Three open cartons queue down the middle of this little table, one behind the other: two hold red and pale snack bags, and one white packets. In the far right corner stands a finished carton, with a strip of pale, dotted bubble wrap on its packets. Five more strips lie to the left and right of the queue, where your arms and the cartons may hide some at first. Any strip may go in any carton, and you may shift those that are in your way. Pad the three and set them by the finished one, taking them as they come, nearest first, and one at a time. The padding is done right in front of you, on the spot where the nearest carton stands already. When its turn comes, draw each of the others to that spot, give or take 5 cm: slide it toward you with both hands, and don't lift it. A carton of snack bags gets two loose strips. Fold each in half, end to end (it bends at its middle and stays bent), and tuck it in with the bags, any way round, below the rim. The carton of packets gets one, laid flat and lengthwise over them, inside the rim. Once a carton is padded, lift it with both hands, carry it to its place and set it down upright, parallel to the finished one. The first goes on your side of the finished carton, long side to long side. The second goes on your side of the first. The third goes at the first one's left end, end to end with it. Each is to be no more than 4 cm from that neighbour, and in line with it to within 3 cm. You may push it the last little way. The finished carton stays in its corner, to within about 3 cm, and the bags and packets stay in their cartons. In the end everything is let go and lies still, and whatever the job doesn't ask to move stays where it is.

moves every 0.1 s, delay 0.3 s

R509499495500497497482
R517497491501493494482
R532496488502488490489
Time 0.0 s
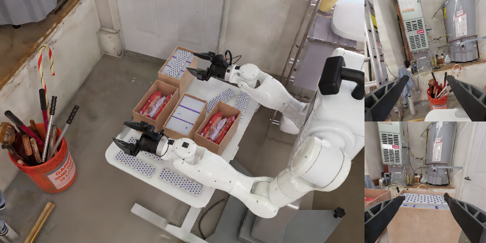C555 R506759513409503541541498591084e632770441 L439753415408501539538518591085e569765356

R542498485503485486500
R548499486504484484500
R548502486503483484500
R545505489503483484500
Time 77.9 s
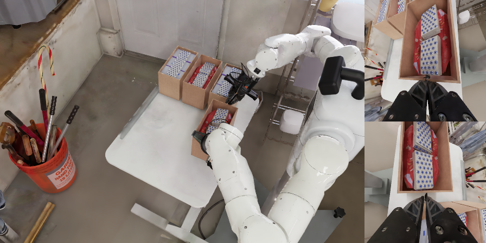C555 R542763452454587483417464543000e634727508 L520763405486586548585535462000e543696298

R462502517 L470498535502503499500
R456501522 L464498539502503500500
R454501522 L462498540503503500500
R454501522 L461498541503503500500
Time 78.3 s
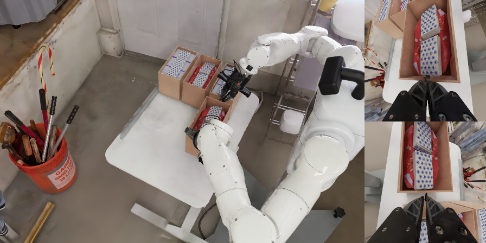C555 R534764458454587483417464542000e630727507 L511764411487587548585535461000e538696304

R454502522 L461498540502503499500
R464509515499499500500 L472505533502503500500e483510534
R474515508 L481511527502503500500e489514526
R488519498e494502497 L496517517502503498500
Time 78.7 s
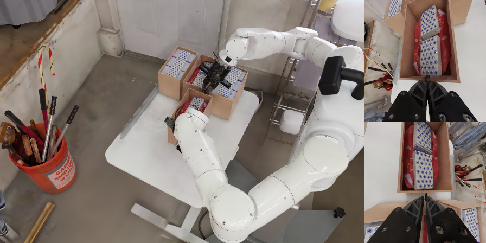C555 R516765470454587483416464542000e619727505 L493765423487586549585535461000e528697317

R495519493e500503499 L504516512502502499500
R501514492 L506510507502502500500
R502510495 L507506506502503499500
R504504498 L504503500502503499500
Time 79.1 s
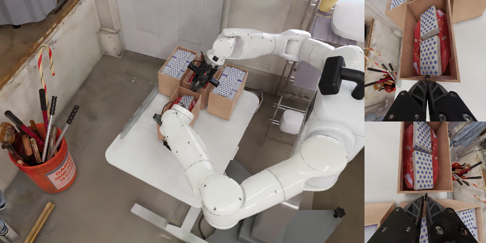C555 R507771476454587484417464542000e614728503 L485772429487586549585535460000e524701326

R505500501 L502502494
R505485501 L502509496
R503471502 L500516498
R500464505 L503515506
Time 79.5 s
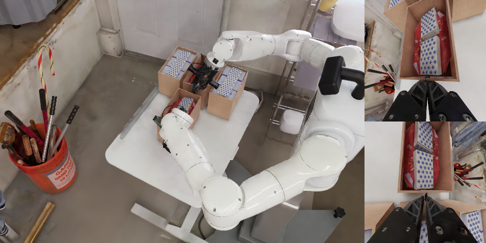C555 R508774476454587482416464541000e615728504 L485774429488585551584536459000e524702326

R501466508 L506510512
R502472509 L508504516
R502476509 L509501516
R501487505 L506499511
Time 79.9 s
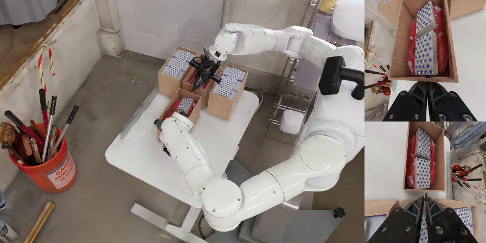C555 R510765476455587481415465541000e615725505 L485778429488585551584536459000e524704326

R500494503e503492504 L503499506
Re503494503 L501499502
R500500503 L501499502
L501499502
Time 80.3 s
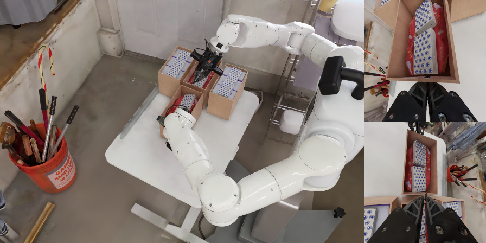C555 R510758478454587481416465541000e615721507 L488779433488585551584536459000e523705329

L501499502
L501499502
hold
hold
R504497502499500500540 L496496491500500500540
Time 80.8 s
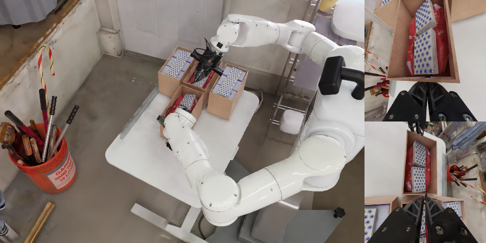C555 R510757479454587481416465541000e615720507 L488779434488585551584536459000e523705329

R507493504500500500540 L493492482500500500540
R513488508500501501540 L495475477500499500540
R517484510500500501540 L500460478499500500540
R521481513500500500540e522483510 L503449481500500501540
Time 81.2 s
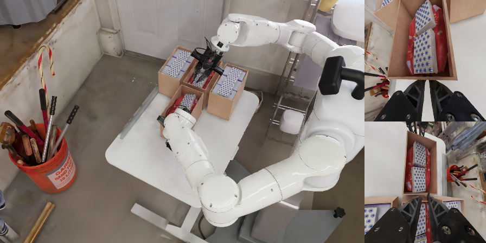C555 R511757479454587481416465541019e616719508 L488778432489585551584535459019e523704328

R523480513500500500527e523481509 L503447481501500502528
R520480515501500501511 L504449481501500501512
R519483512 L503451481
R514487509 L502461486
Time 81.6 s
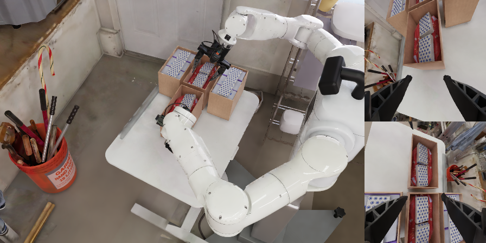C555 R518751483454587480416465542077e623716510 L488764424490586550584534458077e527698320

R510490506 L501470489
R505494503e505490502 L501485494e503501495
R501496501e502491502 L499494497e501504498
hold
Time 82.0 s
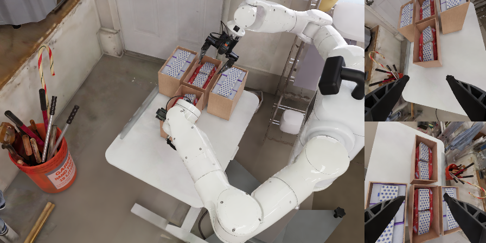C555 R525746487454587481416465542083e630712512 L490747417490585551584535458084e530693313

L500502498
hold
hold
hold
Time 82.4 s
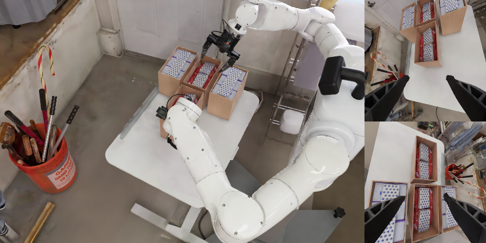C555 R526744488454586481416464542083e631710513 L491744417489585551584535459084e531693312

hold
hold
hold
hold
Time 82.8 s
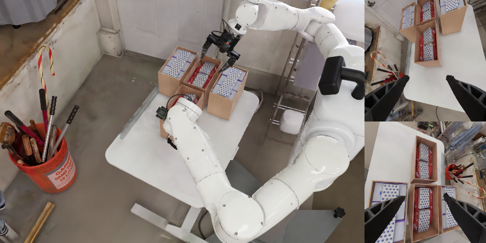C555 R526744488454586481416464541083e631710513 L490744416489585551584535459084e531693312

hold
hold
hold
hold
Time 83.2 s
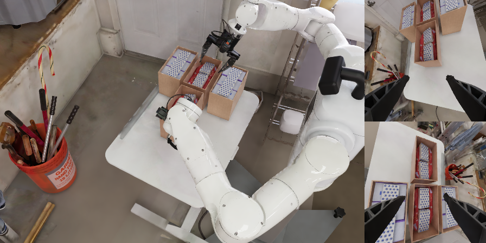C555 R526744488454586481416464541083e631710513 L490744416489585551584535459084e531693312

hold
hold
hold
hold
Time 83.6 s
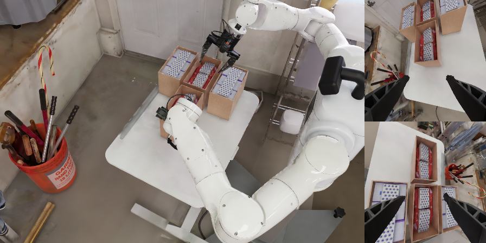C555 R526744488454586481416464541083e631710513 L490744416489585551584535459084e531693312

hold
